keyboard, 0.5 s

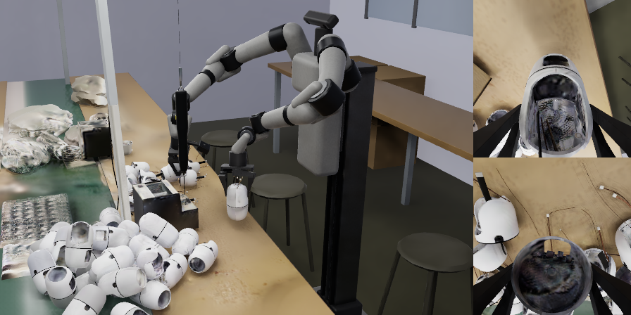R -208 741 1915, -4 99 17, -2 17 -99, 69. L 2 734 1673, -2 98 -21, 99 -1 -12, 68. Camera 857, 0 34 94, 100 0 0

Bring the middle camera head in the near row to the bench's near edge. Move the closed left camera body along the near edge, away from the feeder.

R> d14 r1 s14 k4 e5 l5 x11 L> d6 s24 e5 x11
